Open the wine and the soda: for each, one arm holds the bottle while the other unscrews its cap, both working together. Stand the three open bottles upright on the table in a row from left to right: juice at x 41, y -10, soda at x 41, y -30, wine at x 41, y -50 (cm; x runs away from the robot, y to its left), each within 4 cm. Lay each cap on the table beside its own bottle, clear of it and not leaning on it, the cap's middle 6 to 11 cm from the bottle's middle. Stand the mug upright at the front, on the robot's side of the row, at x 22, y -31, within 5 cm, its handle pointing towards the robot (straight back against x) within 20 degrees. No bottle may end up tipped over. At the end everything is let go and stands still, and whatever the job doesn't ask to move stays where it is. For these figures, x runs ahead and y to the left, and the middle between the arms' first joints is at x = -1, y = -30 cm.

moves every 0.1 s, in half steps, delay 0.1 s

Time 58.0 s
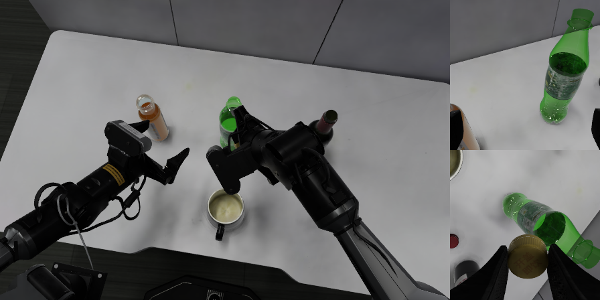C571 R508655306478590537453457577030 L469660312551549570582495443099

R400632520481478483490 L344486412455470532500
R399646516483476483490 L357490414457470530500
R403650513485476482490 L372492417461472529500
R435638536486490488490 L405504432466478524500
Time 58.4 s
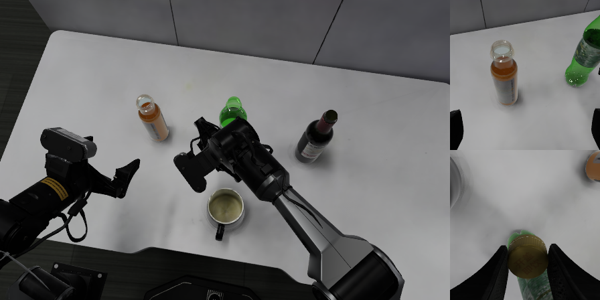C571 R492679309484596523441472576030 L447651301534565568591496458099

R462622562489506494490 L429514444471484519500
R485600564494514499490 L455526463476490514500
R500588557496514503490 L473530476480496512500
R500570536498510502490 L483532483484498511500
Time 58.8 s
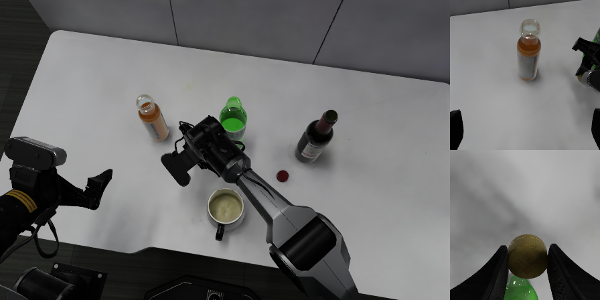C571 R485701316489598516439481577030 L437647295525571566594498466099

R495554527503506504490 L487530484485500509500
R491534518505504503490 L489532484485500509500
R491518516505504503490 L489532486483500509500
R494508511 L492528487487500508500
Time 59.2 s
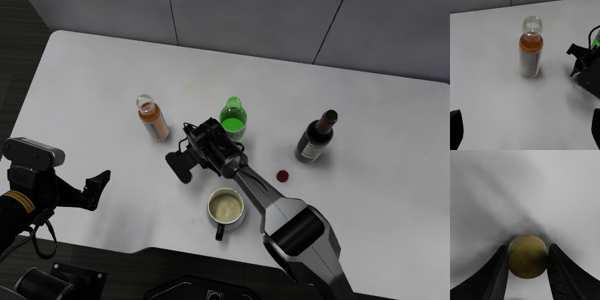C571 R485711319489598515441482579030 L437648294524572565594499467099

R495504509 L492520489491500506500
R495502509 L495514495494500503500
R496502511 L498508498
R496502511 L500504500
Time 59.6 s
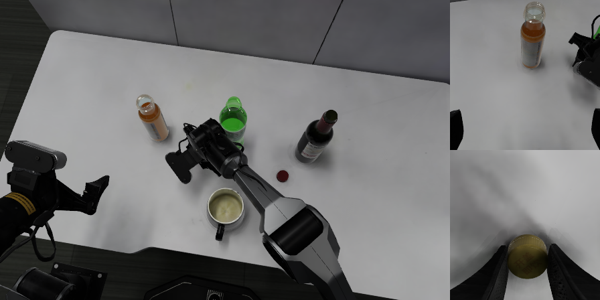C571 R485712319489598515442482579030 L435650292522575562594500467099

R497502509
R497502509
R497502509
R497502509
R497500507
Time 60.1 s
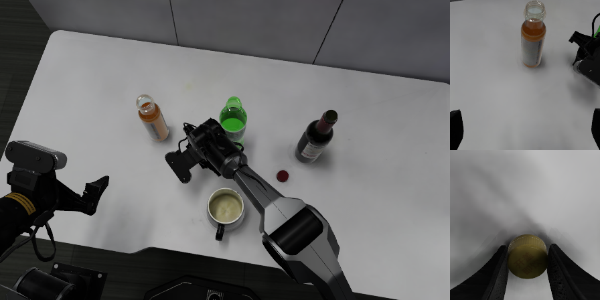C571 R485712319489598515442481580030 L435650292522575562594500466099

R497500507
R497502505
hold
hold
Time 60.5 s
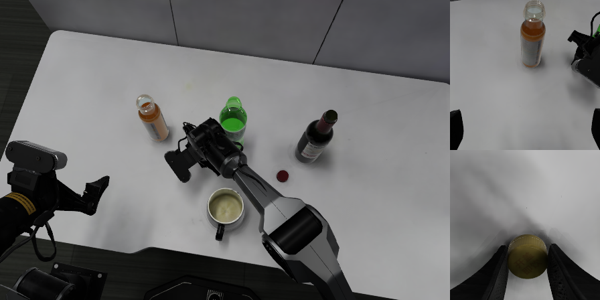C571 R485712320488598516443480580030 L435650292522576562594500466099

hold
R500502500500500500523
R500500500500500502523
R500500500500500500519
R507500493
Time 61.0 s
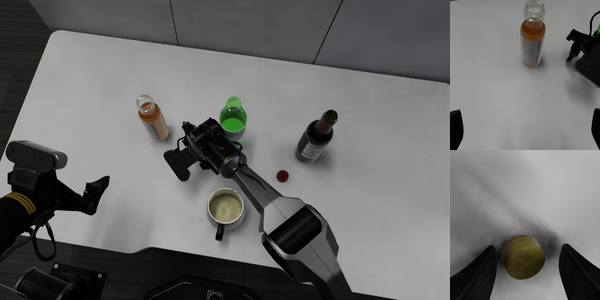C571 R484712321487597518443478579050 L435650292522576562594500467099

R508502490
R506502491
R507502493
R505502493
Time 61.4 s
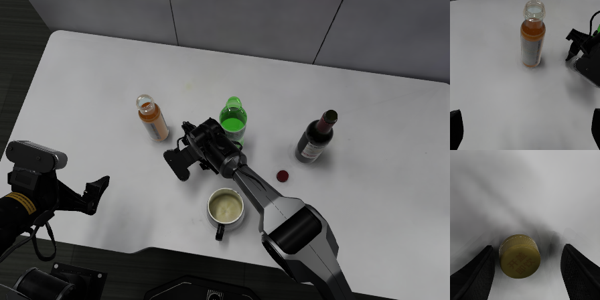C571 R484712321487597518443477579052 L435650292522576562594500467099

R505502495
R503494495
R503488495
R503470495
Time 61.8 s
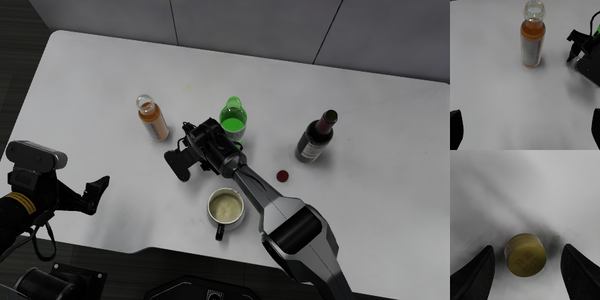C571 R484712320488598517443480580052 L435650292522576562594500467099

R503452495
R502424489503502504500
R500402486505504507500
R482392458509518515500
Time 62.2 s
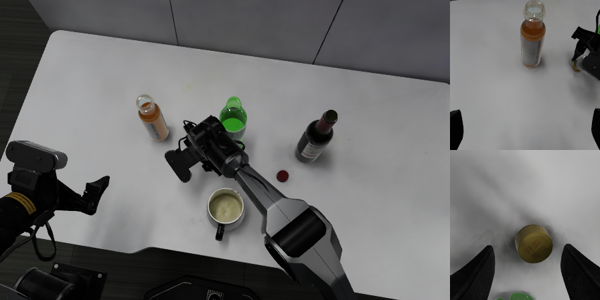C571 R486706318489598515443482580052 L435650292522576562594500467099

R470392432512532520500
R498388423511556528500
R533382433511574537500
R581386453509586537500
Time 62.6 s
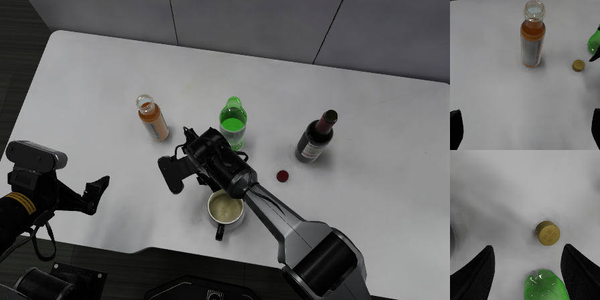C571 R486690305485597519463477590052 L435650292522576562594500467099

R612392466507590537500
R632406466504590536500
R641418461502590536500
R644430452504590536500
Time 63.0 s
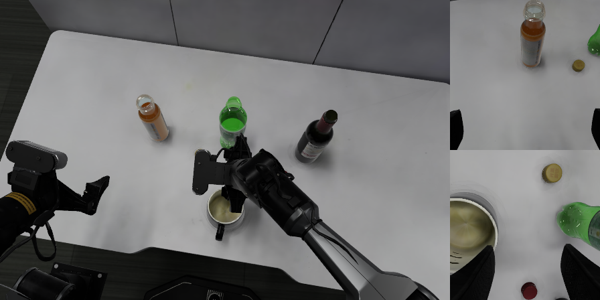C571 R506675296482594528517475595052 L435650292522576562594500467099

R643436446507590537500
R640442443509592539500
R640444441513592538500
R639440439519592539500
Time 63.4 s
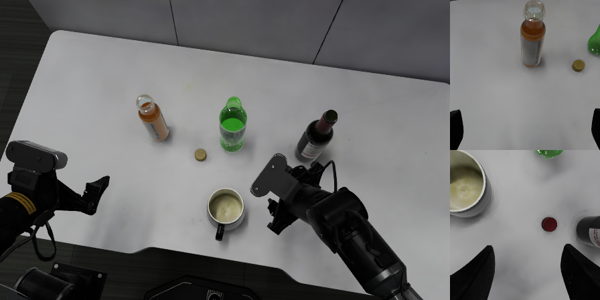C571 R531666285483591538567483573052 L435650292522576562594500467099

R639434439525592538500
R626438441526584532500
R612444444527576528500
R582460457522556520500
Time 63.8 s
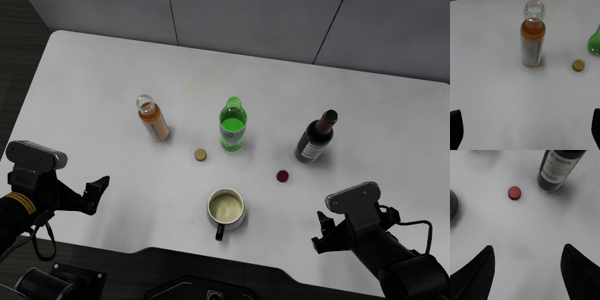C571 R554656274489583555596494528052 L435650292522576562594500467099

R557472467517540513500
R530482485511520506500
R513486496509508503500
R507488503508502501500
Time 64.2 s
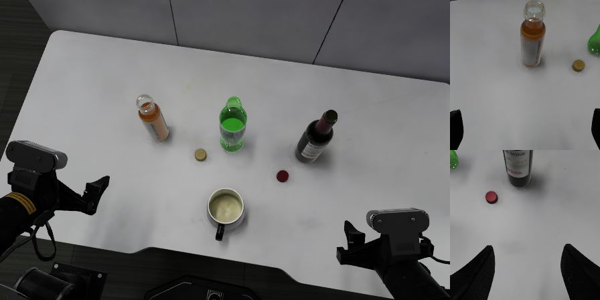C571 R563653268496579562600500506052 L435650292522576562594500467099

R503488506506500499500
R501490506506500499500
R501488506506500499500
R501490506506500499500
R501490506
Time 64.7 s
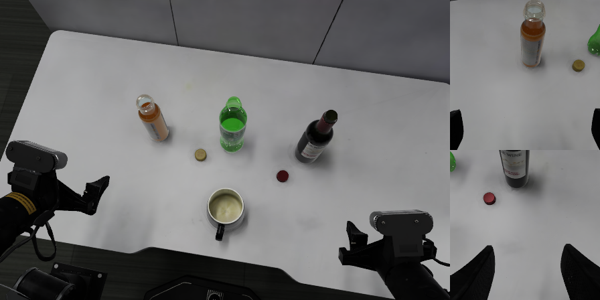C571 R563653267497578562600500505052 L435650292522576562594500467099

R499492504
R499494504
R498494502
R500496502
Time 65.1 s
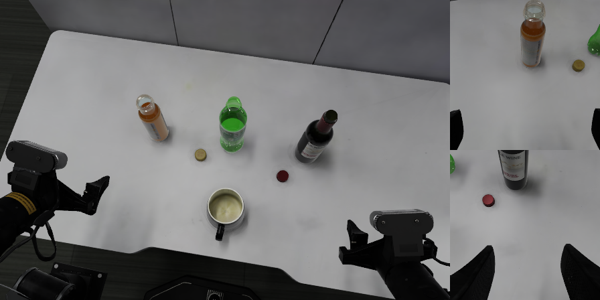C571 R563652268497578563600500505052 L435650292522576562594500467099

hold
hold
hold
hold
